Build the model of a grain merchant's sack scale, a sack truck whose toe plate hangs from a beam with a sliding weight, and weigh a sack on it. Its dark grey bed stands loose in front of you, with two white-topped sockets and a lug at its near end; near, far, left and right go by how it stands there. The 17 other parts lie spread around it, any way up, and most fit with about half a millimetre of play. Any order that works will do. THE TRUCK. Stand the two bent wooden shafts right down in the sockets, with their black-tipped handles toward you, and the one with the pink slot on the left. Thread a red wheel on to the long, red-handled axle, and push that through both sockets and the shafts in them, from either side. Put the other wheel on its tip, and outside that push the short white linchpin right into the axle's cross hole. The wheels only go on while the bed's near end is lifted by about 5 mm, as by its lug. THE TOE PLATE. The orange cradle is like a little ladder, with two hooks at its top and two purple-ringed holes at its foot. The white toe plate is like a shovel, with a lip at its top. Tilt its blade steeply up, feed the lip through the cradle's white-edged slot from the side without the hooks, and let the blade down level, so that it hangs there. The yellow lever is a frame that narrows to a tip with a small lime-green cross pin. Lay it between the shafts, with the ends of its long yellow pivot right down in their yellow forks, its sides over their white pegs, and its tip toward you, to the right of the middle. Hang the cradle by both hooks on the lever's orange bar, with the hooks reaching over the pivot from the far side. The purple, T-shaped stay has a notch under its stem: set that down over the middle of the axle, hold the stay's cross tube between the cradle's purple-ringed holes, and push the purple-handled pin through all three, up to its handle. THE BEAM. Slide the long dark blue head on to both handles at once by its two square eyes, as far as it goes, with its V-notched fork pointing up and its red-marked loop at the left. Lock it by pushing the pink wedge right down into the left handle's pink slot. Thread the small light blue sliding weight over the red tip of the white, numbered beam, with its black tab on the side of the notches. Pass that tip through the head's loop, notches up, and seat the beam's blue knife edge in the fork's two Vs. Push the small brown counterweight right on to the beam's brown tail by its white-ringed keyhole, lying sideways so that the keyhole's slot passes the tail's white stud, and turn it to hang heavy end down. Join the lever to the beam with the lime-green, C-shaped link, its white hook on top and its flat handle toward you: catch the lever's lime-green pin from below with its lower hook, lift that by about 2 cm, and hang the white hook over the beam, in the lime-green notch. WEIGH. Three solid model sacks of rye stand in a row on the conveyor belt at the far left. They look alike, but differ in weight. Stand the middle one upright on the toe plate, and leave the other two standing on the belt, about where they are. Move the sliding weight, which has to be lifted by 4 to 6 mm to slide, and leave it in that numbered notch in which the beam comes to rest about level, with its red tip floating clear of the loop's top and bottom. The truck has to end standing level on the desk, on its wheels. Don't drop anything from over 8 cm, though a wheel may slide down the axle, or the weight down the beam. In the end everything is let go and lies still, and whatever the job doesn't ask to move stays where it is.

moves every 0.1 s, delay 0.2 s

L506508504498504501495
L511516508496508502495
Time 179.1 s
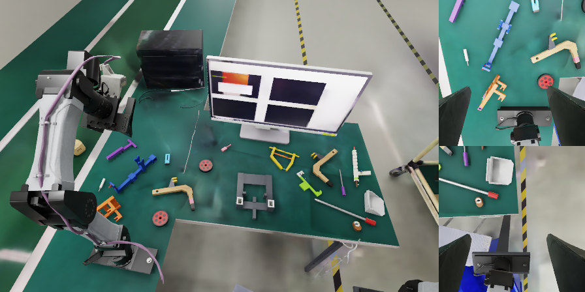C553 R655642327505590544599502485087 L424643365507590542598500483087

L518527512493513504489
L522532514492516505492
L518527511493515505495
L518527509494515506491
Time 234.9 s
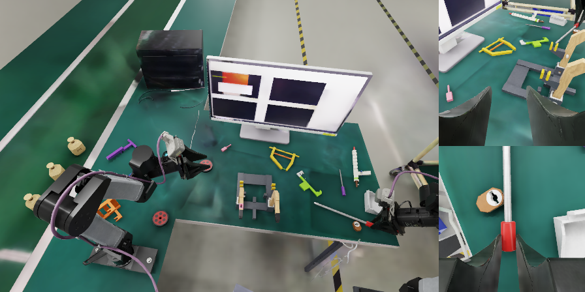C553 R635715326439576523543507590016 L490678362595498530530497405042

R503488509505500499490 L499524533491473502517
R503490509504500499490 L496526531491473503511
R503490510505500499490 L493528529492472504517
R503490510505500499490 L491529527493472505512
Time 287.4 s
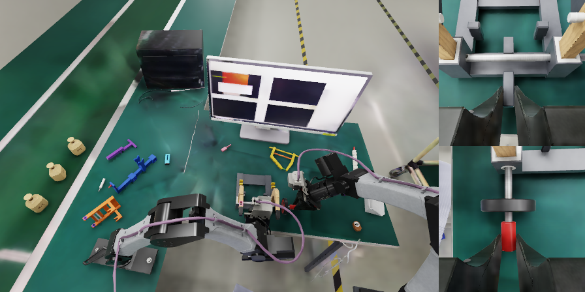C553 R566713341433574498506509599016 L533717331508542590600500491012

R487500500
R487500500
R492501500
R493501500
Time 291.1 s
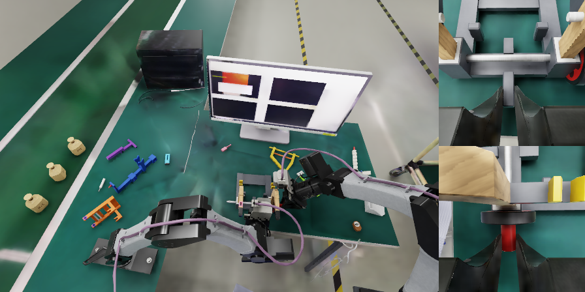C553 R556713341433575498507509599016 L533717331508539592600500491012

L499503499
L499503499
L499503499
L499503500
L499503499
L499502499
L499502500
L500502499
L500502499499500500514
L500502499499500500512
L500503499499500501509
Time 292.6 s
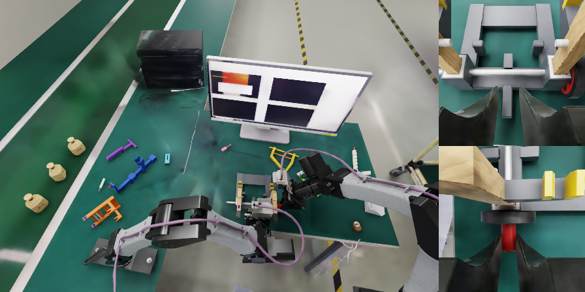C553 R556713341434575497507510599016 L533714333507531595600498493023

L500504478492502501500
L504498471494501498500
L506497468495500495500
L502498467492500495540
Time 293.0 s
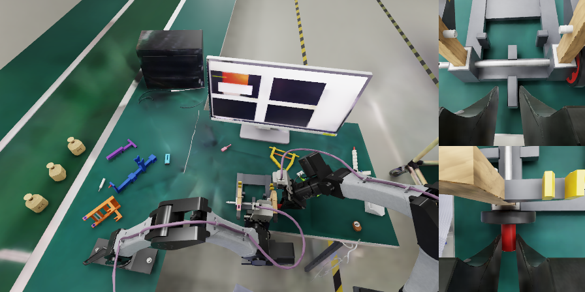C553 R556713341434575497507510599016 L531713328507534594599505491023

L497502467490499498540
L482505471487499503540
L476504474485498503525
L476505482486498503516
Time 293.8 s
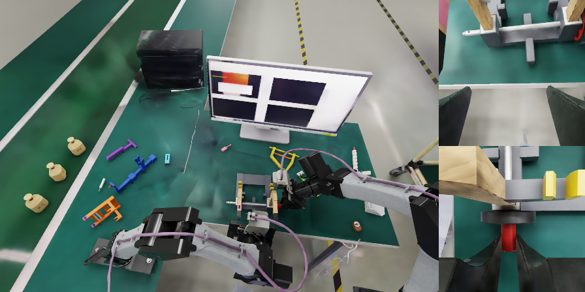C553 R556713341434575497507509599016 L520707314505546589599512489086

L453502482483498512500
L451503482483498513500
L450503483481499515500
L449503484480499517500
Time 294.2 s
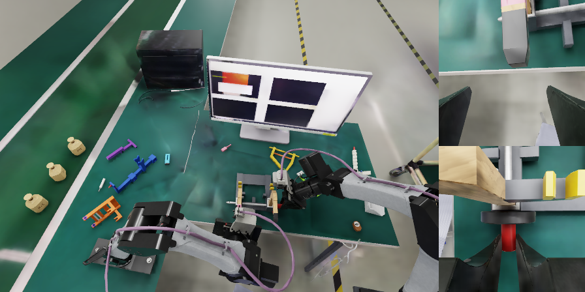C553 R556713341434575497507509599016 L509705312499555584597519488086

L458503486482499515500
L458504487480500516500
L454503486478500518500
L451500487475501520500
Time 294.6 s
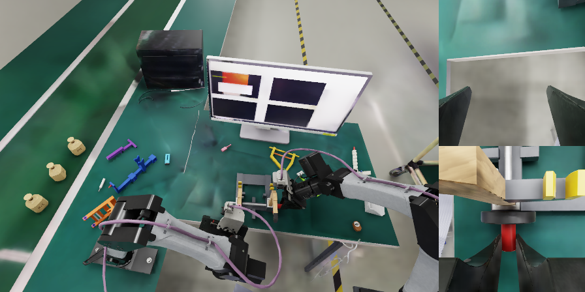C553 R556713341434575497507509599016 L496702308491565575594531484086

L454499486473502520500
L458499485472503519500
L460499484471504518500
L463500484470505517500
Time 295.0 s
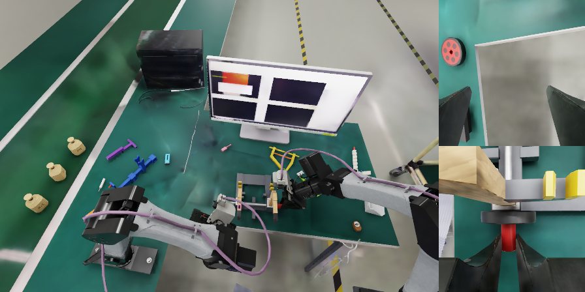C553 R556713341433575497507510599016 L483699307479576562587544476086

L465499485469506516500
L467501487468507514500
L468501489468508512500
L470503492467509510500
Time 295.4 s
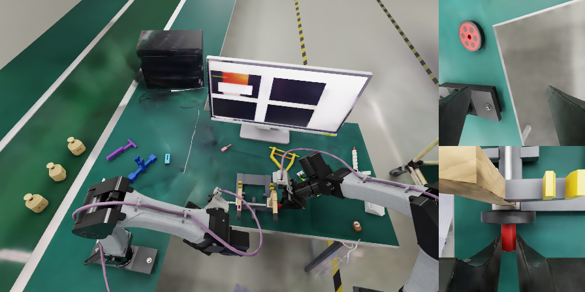C553 R556713341433575497507510599016 L474696307469584544579549462086

L472505495467510508500
L475509501466511505500
L477512506466512502500
L477516512467513499500
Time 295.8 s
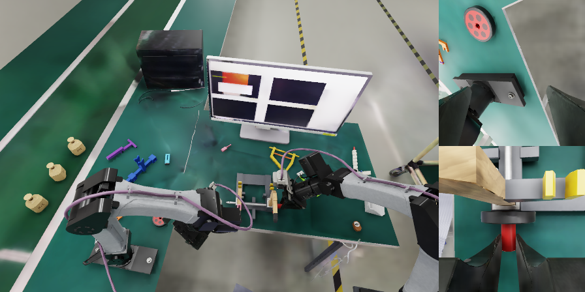C553 R556713341433574497507510599016 L467695310464589526572545448086

L477519515469513496500
L481516510474512496500
L482516508477512494500
L484517507479511493500
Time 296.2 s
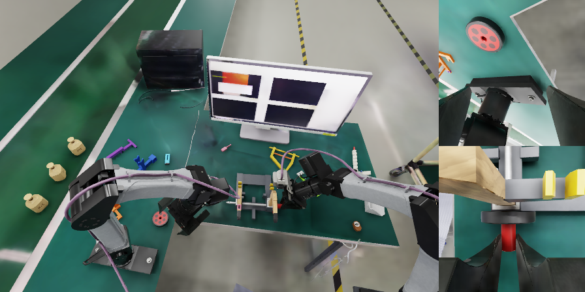C553 R556713341433574497507510599016 L460699320464593504568529433086

L484517507481510493500
L487516504483509493500
L491513498485507494500
L492513495486506495500
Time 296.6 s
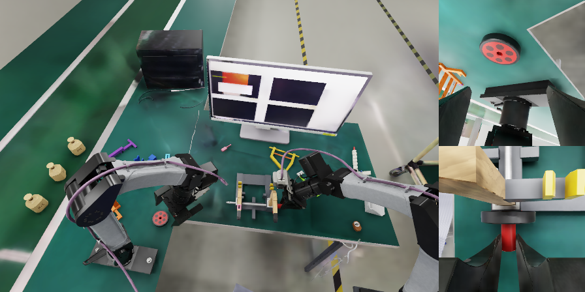C553 R556713341433574497507510599016 L455702327469595496563518425086

L494513494487505495500
L494513495488504495500
L494513494489503495500
L495513494489503495500
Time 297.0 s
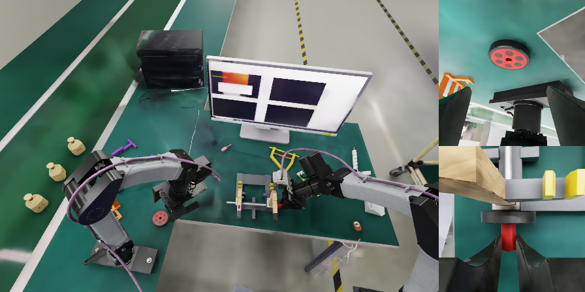C553 R556713341433574497507510599016 L452703330471595493560512421086

L495513493489502495500
L496512493489502495500
L497511491490501496500
L499510490491501496500
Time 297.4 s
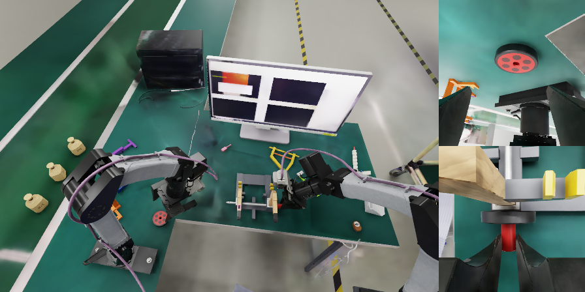C553 R556713341433574497507510599016 L450705332473596491558509419086

L501510489491500497500
L501509488491500497500
L501509488492499497500
L502508489492499496500
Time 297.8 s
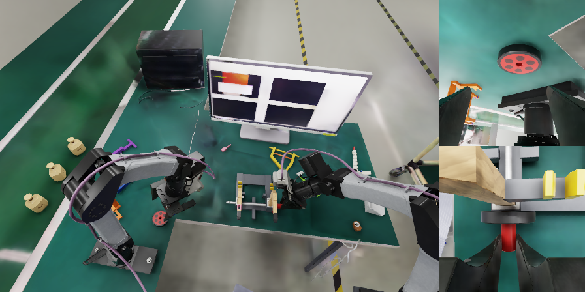C553 R556713341433574497507510599016 L449705332473596489557507418086

L502507490493499497500
L502504493495500498500
L502502496
hold
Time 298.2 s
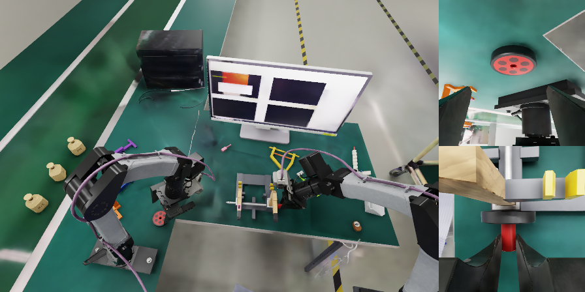C553 R556713341433574497507510599016 L449707330475595483558501418086

hold
hold
hold
hold
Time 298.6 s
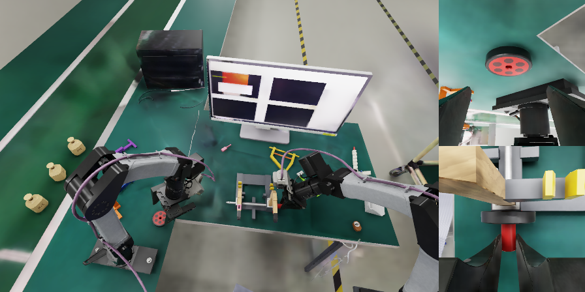C553 R556713341433574497507510599016 L450707330476595482558499418086

L498506499500500500500
L497512498499500499500
L495514496
L495513496498499499500
L497509497
L498508498
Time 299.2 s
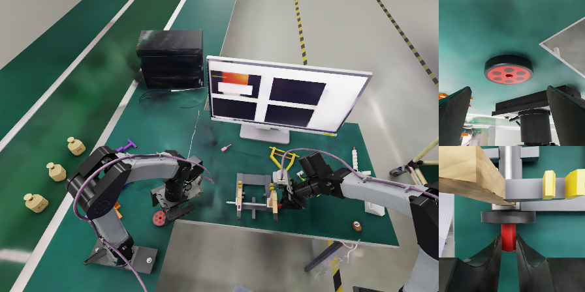C553 R556713341433574497507510599016 L448712329477595482558498418086

L499507498
L498506499
L498506499
L498507499
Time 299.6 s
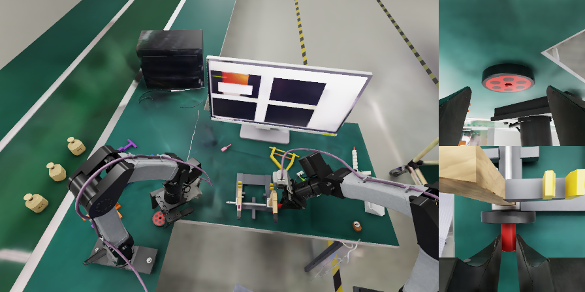C553 R556713341433574497507510599016 L448714328477595481558498419086

L498505498
L499503499
hold
hold
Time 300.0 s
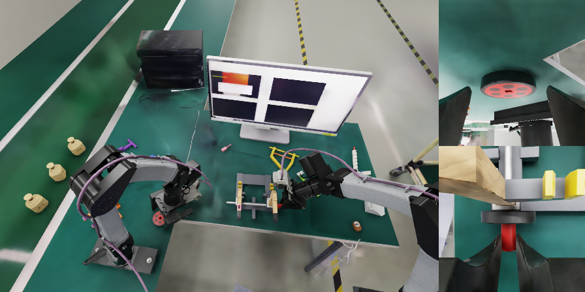C553 R556713341433574497507510599016 L447716328477595481558497419086

hold
hold
L500500500500500500460
L500499500500500500460
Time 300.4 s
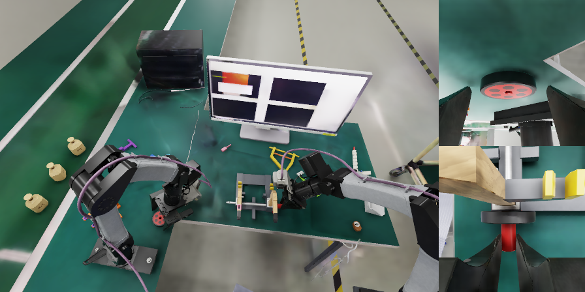C553 R556713341433574497507510599016 L447716328477595481558497419086

L500500500500500500460
L500500500500500500460
L500500500500500500460
L500500500500500500460
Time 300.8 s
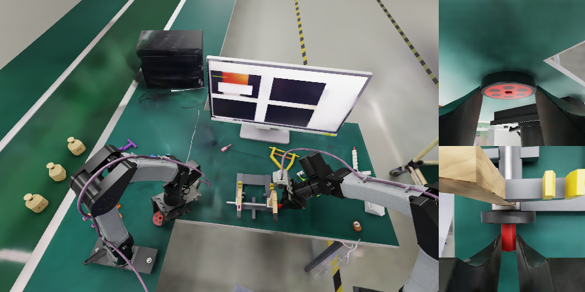C553 R556713341433574497507510599016 L447716328477595481558497419059

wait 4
L500488500
L500476499
L512471506502502493490
L529470517507505484490
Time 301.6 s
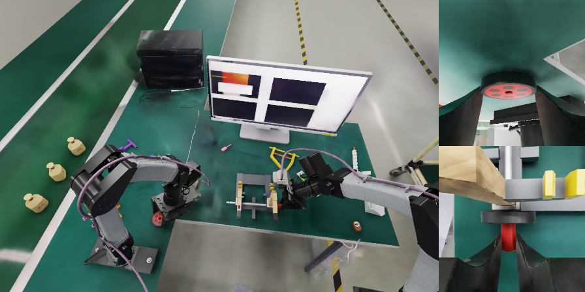C553 R556713341433574497507510599016 L445714326474594477558496419059

L540478521508507477490
L543485519507509475490
L545489517507511474490
L547487518507512474490
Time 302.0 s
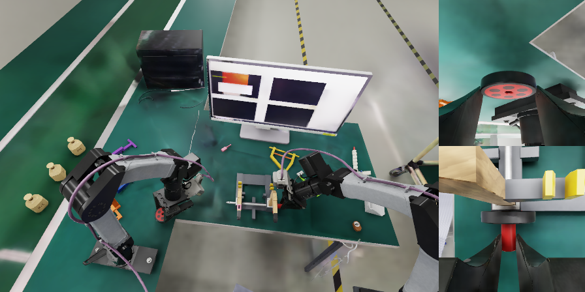C553 R556713341433574497507510599016 L453710330489598482554491416059

L548483517508513474490
L549480516508514474490
L548478515509515474490
L548476514509515474490
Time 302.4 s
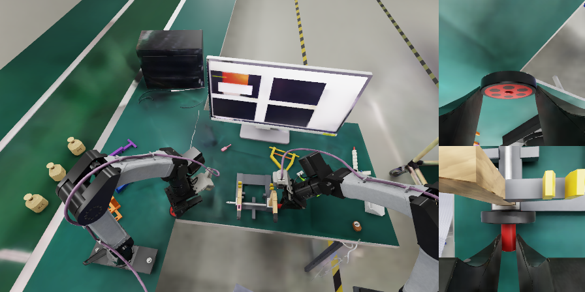C553 R556713341433574497507510599016 L464710335512599487542484411059

L548475513510515474490
L547474512510516474490
L546475511510517475490
L544478509510517476490
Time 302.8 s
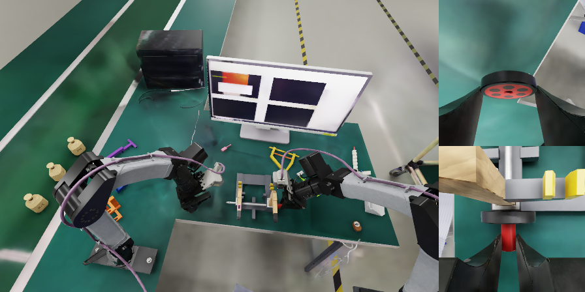C553 R556713341433574497507510599016 L477708340534594492526483405059

L543484506510517476490
L540492503510517478490
L525497494505513486490
L520504491503512489490
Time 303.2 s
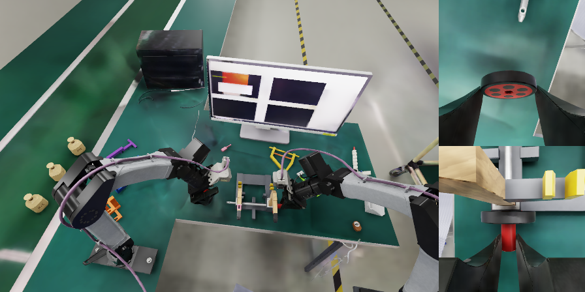C553 R556713341433574497507510599016 L490706346556583498508492401059

L519508492503511489490
L519510492504511490490
L512508490501509494490
L512504490500507496490
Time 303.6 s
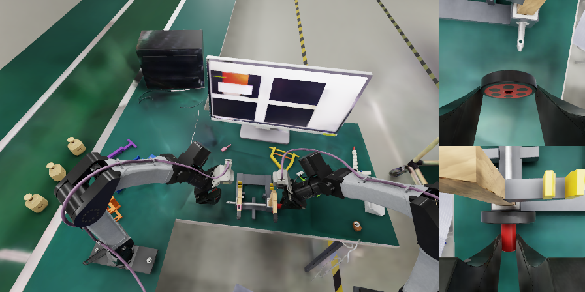C553 R556713341433574497507510599016 L495709346566575497498497400059

L513502492500505497490
L514502493500504497490
L512503493500504498490
L512502494499503498490
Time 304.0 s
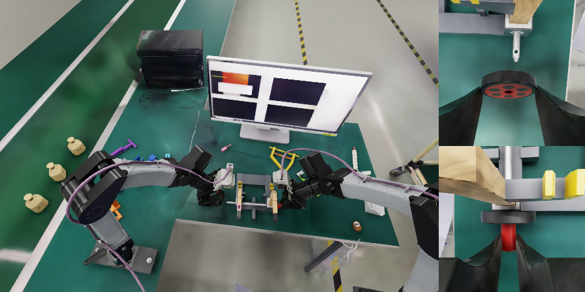C553 R556713341433574497507510599016 L498711345567574495493499400059

L512501494499503498490
L512500494499502498490
L511498495500502497490
L509497496
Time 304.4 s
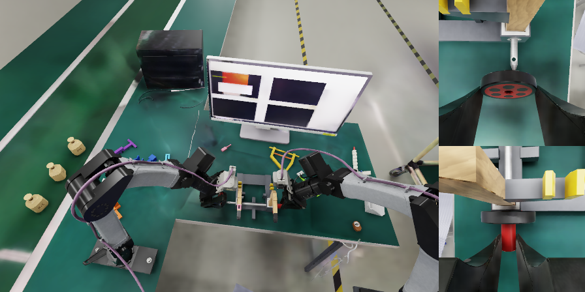C553 R556713341433574497507510599016 L500713345568573494491499400059

L506497496
L504498495
L504498495
L504498494
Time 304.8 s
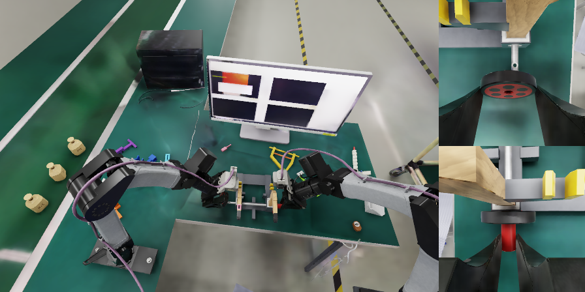C553 R556713341433574497507510599016 L501712345569572494491501400059

L504498495
L503499497
L502499499
hold
hold
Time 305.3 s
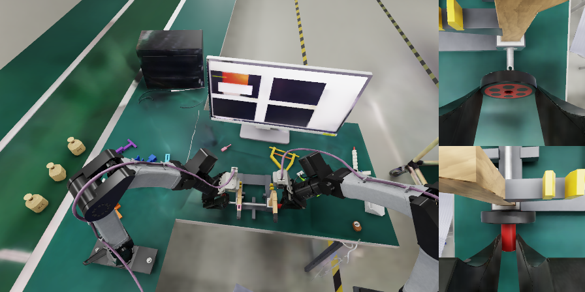C553 R556713341433574497507510599016 L502712344569572493490499400059

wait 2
L499502500
L498505500501501498490
L497506499
L495507497
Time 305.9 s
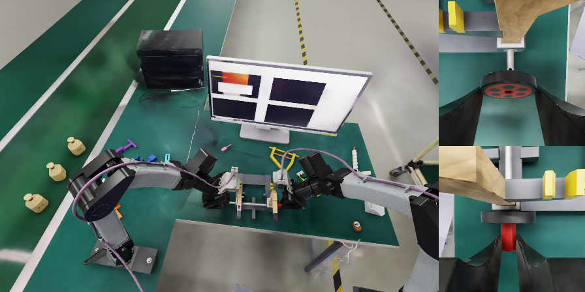C553 R556713341433574497507510599016 L503712344571570493490500401059

L495504499
L496502501
L497502501
L497502501
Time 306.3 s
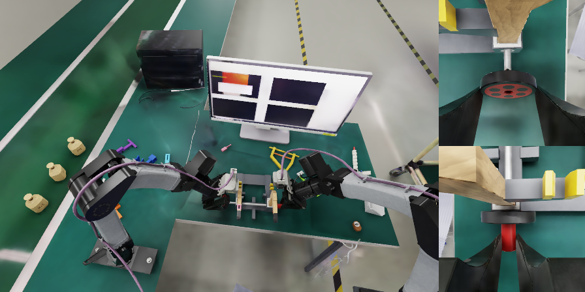C553 R556713341433574497507510599016 L502713343571570492489499401059

L497502501
L498501501
L498501501
hold
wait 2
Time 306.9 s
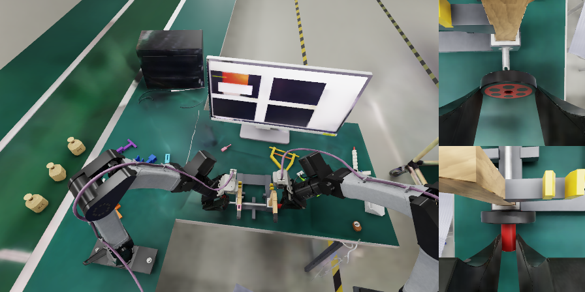C553 R556713341433574497507510599016 L502714343570570492489499401059

hold
hold
L500500501
hold
hold
hold
hold
hold
L501500501
hold
hold
hold
hold
hold
hold
L501499501
L501499502
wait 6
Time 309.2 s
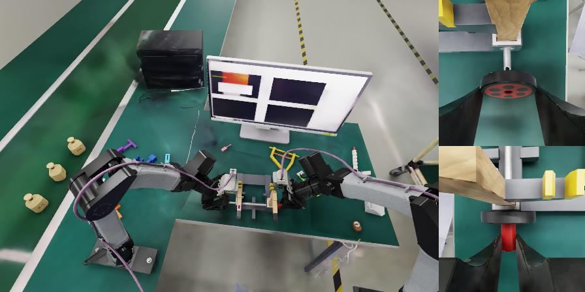C553 R556713341433574497507510599016 L502714343571570492489500401059

L502499499
L505499498500501500490
L507499498
L507499499500502500490
L506499498
L505499497
L505499497
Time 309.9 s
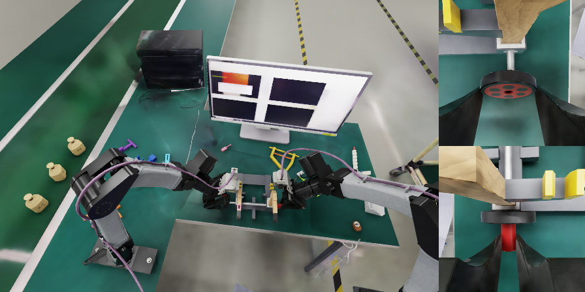C553 R556713341433574497506510599016 L503714344570571491489499401059

L505499497
L505499497
L504499497
L504499498
L503499498
L503499498
